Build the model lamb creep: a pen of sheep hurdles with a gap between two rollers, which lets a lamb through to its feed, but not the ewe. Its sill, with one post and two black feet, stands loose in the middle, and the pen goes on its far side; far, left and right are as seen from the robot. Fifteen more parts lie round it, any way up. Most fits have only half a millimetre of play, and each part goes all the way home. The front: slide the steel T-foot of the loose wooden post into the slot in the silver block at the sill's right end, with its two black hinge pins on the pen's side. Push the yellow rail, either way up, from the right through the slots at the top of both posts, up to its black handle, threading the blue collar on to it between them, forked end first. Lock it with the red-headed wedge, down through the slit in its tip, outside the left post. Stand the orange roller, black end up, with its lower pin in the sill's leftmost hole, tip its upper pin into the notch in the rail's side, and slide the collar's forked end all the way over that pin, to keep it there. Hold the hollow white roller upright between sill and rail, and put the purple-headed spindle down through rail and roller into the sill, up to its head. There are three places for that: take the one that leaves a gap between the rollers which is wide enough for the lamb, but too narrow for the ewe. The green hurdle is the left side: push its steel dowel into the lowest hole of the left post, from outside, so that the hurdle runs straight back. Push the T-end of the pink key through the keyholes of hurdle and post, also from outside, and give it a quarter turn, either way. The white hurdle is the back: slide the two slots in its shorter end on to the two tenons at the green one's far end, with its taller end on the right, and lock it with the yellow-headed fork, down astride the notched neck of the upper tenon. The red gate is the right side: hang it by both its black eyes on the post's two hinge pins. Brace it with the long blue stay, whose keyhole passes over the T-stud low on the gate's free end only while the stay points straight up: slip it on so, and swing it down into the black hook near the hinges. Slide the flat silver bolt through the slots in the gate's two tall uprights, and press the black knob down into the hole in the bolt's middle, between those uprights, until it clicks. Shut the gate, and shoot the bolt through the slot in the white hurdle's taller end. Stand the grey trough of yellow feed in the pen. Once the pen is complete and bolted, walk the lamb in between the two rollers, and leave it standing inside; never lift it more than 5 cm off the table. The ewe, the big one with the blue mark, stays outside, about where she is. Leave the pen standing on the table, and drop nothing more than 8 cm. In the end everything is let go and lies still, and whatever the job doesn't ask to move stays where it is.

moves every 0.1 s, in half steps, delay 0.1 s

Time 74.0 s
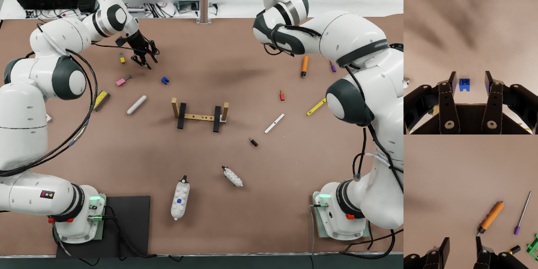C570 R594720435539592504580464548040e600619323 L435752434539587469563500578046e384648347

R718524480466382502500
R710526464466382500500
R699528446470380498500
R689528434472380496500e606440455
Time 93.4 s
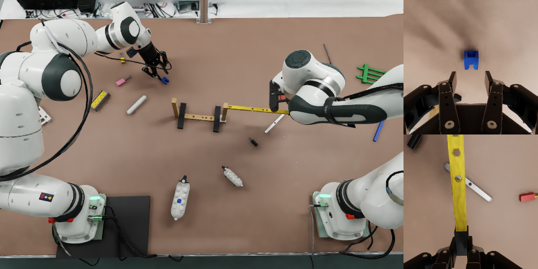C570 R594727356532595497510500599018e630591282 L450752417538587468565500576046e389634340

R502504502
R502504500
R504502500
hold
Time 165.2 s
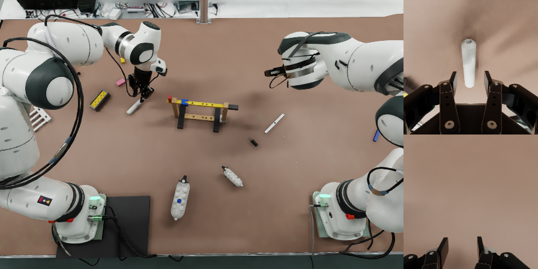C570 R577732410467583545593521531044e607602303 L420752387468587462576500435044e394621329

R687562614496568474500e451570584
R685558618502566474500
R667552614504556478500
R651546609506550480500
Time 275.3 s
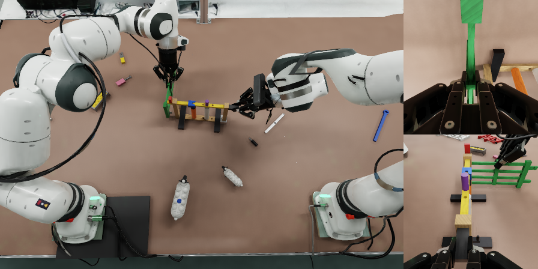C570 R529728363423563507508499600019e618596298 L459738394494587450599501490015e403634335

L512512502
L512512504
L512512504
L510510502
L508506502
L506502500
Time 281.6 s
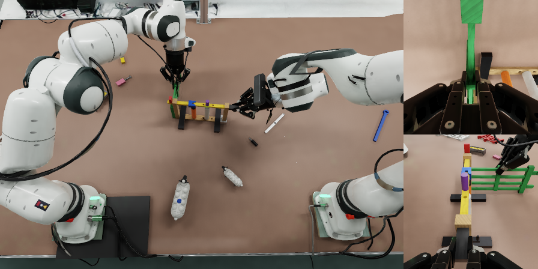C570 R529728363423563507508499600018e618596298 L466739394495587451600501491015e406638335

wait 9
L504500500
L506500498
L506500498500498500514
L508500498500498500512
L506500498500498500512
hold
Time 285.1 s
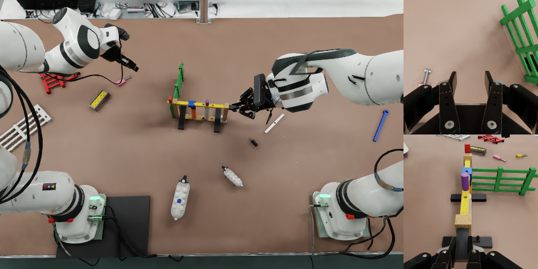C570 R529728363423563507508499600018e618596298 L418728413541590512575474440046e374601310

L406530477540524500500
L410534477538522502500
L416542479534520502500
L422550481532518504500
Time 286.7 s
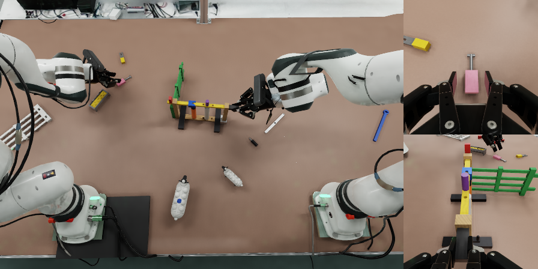C570 R529728363423563507508499600018e618596298 L393751416553575540562498422046e358611322

L490504478502506506500
L492504480
L494502482
L496498488
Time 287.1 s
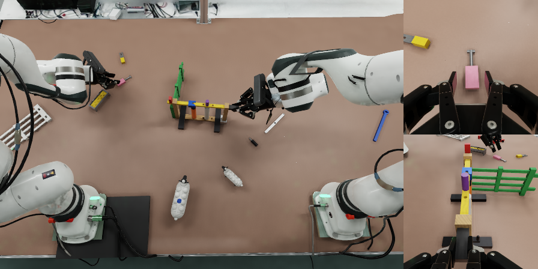C570 R529728363423563507508499600018e618596298 L392752415551576540561501421046e357611322

L500494494
L502492496
L502492498
L500494498
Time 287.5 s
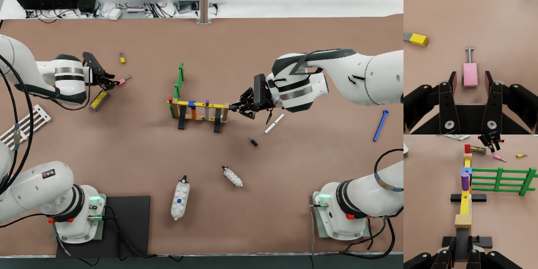C570 R529728363423563507508499600018e618596298 L391753414551576539560501420046e357611322

L500496498
hold
hold
hold
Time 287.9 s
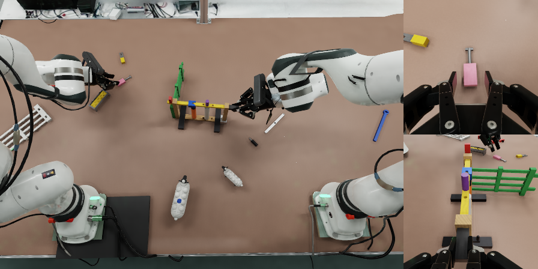C570 R529728363423563507508499600018e618596298 L391752414551576540560501420046e357610321

hold
L506510504
L508522506
L512530508
L514540512
L516544514
L512544518
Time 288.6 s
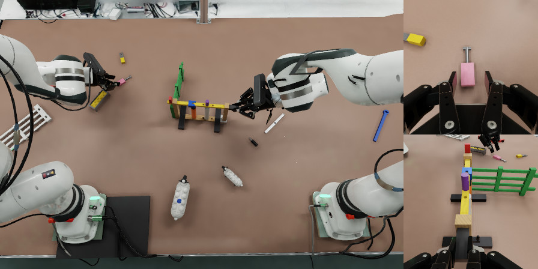C570 R529728363423563507508499600018e618596298 L392753413552576539560500420046e357611322

L508538524
L504532526
L502526526
L500524524
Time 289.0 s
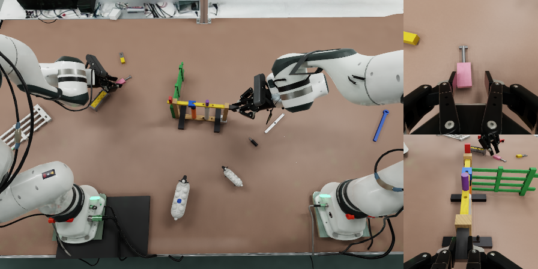C570 R529728363423563507508499600018e618596298 L394756412553576537559499419046e356613324

L500522522
L500522522
L502522518
L502520514
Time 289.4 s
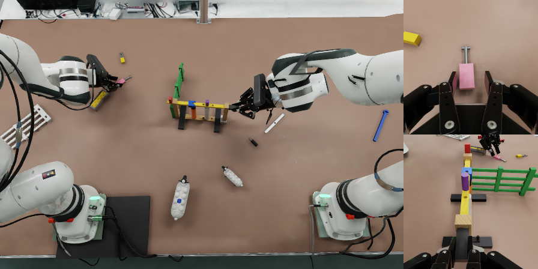C570 R529728363423563507508499600018e618596298 L394757414552576539560500420046e356614325

L500514508
L498506504
L496500502
L496496500
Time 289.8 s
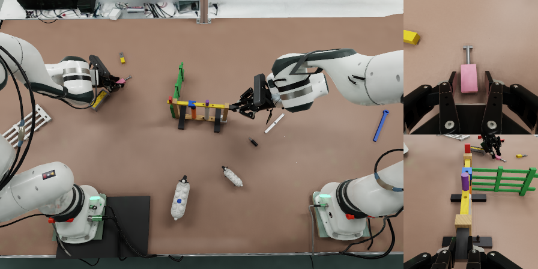C570 R529728363423563507508499600018e618596298 L395760416552576539560500420046e356617327

L498496498
L498496498
L500496498500500500460
L498496498500500500460
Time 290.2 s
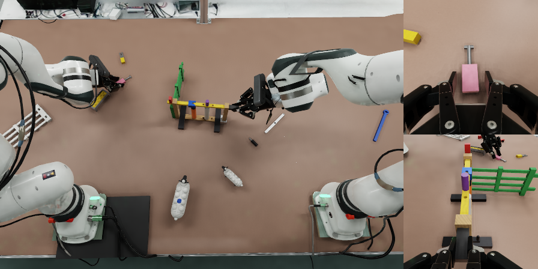C570 R529728363423563507508499600018e618596298 L394760416552576539560500420044e356617328

L498496498500500500460
L500496498500500500475
L500496498500500500476
L500496498500500500476
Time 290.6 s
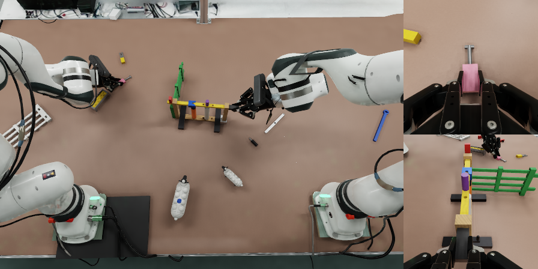C570 R529728363423563507508499600018e618596298 L394760416552576539560500420024e356617328

L500496498500500500476
L500496498
L500496498
L500496498
L500496498
L500496496
L500496496
L500496496
L500496496
L500498496
L502500494
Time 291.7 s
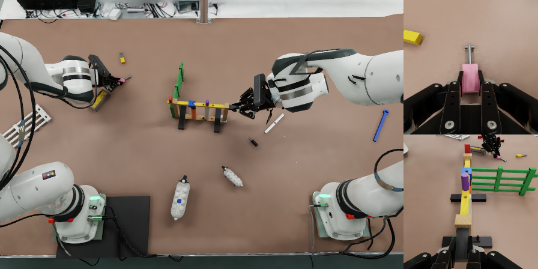C570 R529728363423563507508499600018e618596298 L394760416551576540560501420024e356617327

L502500494
L502500496
hold
hold
hold
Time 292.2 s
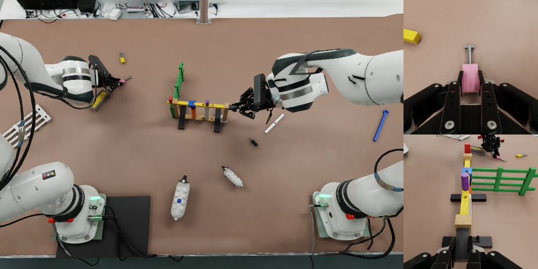C570 R529728363423563507508499600018e618596298 L394760415551576539560501420024e356616327

hold
L500482500
L500462500
L512442488492502494490
L524428474484506490490
L542434450466512480490
L553448434454516474490
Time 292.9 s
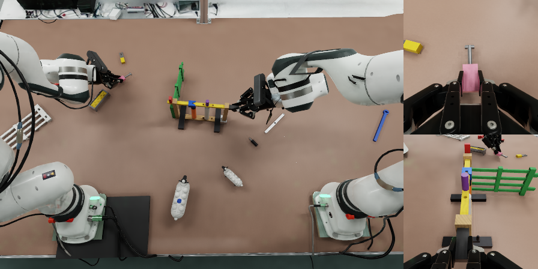C570 R529728363423563507508499600018e618596298 L397752415556575536559495420024e358612323

L561464421440520469490
L563478419432524467490
L565484423426526467490
L563488437424528469490
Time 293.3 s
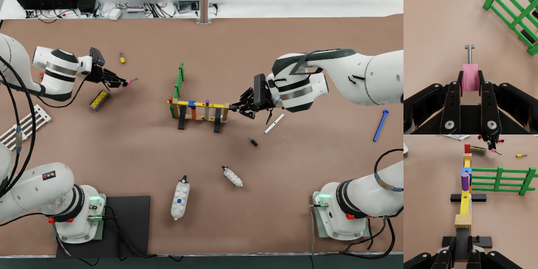C570 R529728363423564507508499600018e618596298 L408743402572569507546460421024e359608319

L562494449422530471490
L562506455422532475490
L562514459422534477490
L560520461424536481490
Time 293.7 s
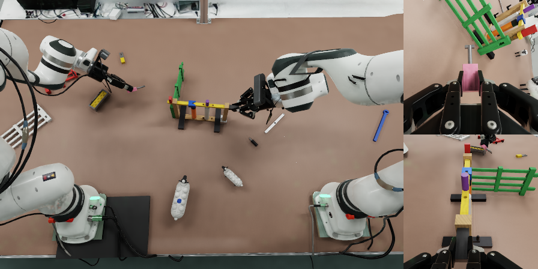C570 R529728363423564507508499600018e618596298 L419735389581551471525426438024e358614325

L556524463428538485490
L550524464432538487490
L550526464436540491490
L550528462438540493490
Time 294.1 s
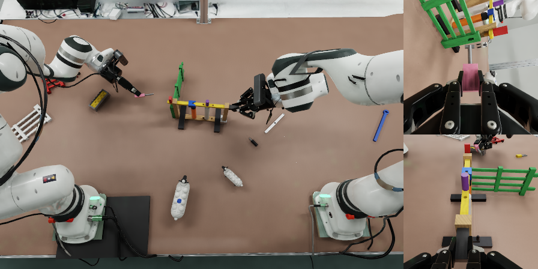C570 R529728363423564507508499600018e618596298 L429732380577526442507406467024e358629337

L550534466448536496490
L548540472458532498490
L538548482472524500490
L528552492484516502490
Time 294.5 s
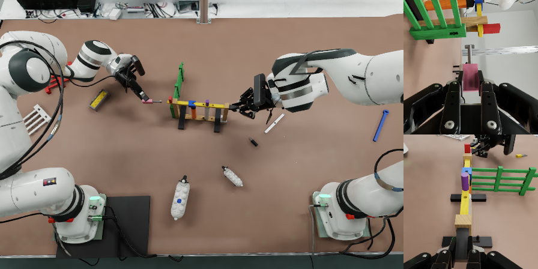C570 R529728363423564507508499600018e618596298 L439732372567504426499400494024e362645346

L516550502492510504490
L508546506496506504490
L504542508500506504490
L502540506500504504490
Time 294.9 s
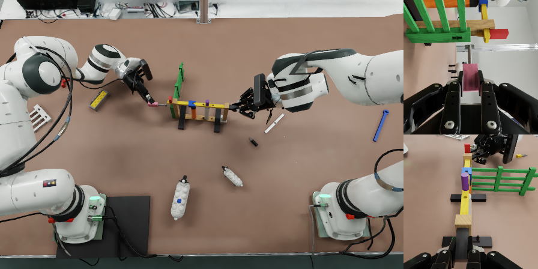C570 R529728363423564507508499600018e618596298 L443734371564499423498400499024e365652348

L500538506500504504490
L498538504500504504490
L496536504
L494536504
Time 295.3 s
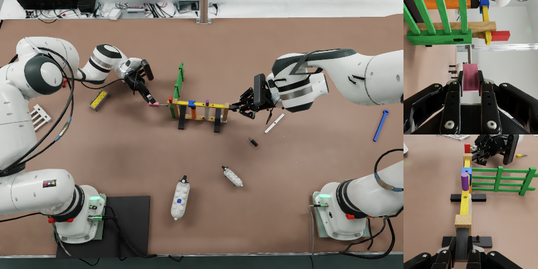C570 R529728363423564507508499600018e618596298 L444735371564499423498400499024e366653349

L494534504
L494534506
L496530506
L498524506
L500514504
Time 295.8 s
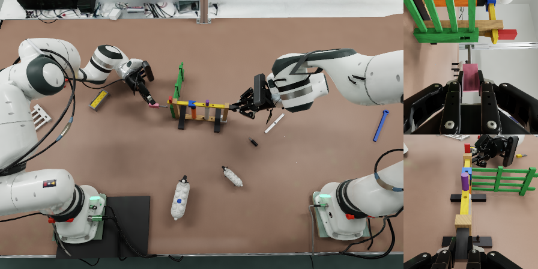C570 R529728363423564507508499600018e618596298 L444738371562500421500400499024e366656349

L498504504
hold
L498494500
L500496498
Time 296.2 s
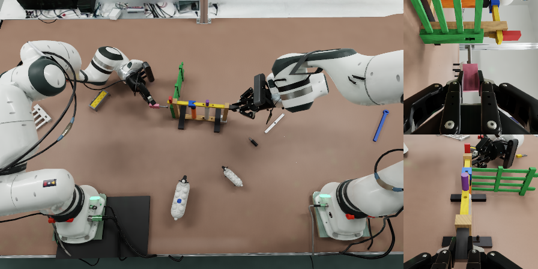C570 R529728363423564507508499600018e618596298 L443740372562500422499400500024e365658350

L500496496
L500498496
L500498496
L500498496
L500498496
L500498496
L500500494
L500500494
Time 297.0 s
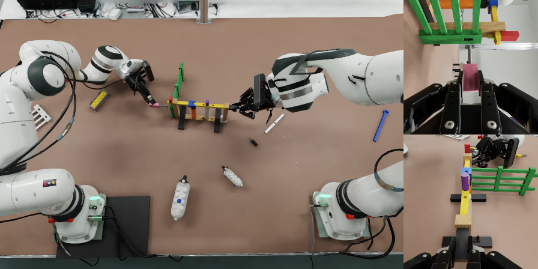C570 R529728363423564507508499600018e618596298 L443739373562500422499400499024e365658350

L500502494
L500502496
hold
hold
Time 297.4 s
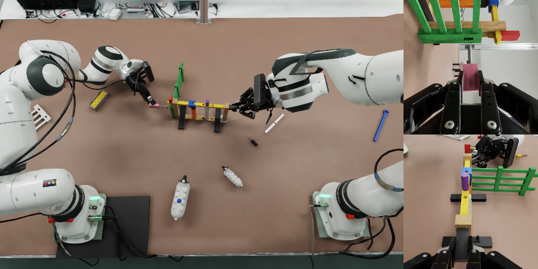C570 R529728363423564507508499600018e618596298 L444739372562500422500400500024e365657350

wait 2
L504502502
L508504502500500496490
L508504502
L508504502
L508504504
L506504506
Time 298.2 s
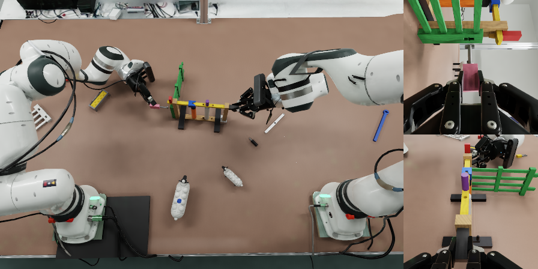C570 R529728363423564507508499600018e618596298 L444739371562500421500400500024e366657350

L506504506
L508502506
L508502506
L508502506
L508502506
L508502506
L510502506
L510502506
L510502508
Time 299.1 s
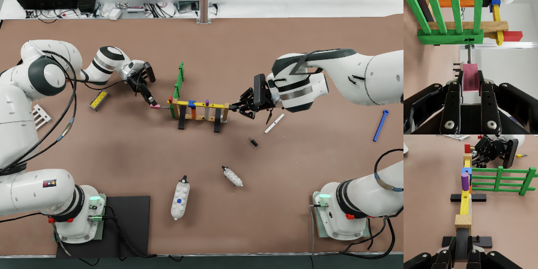C570 R529728363423564507508499600018e618596298 L445740371562501421500400499024e366657350

L510500508
L510500508
L510498508
L510498508
L510498508
L510496508
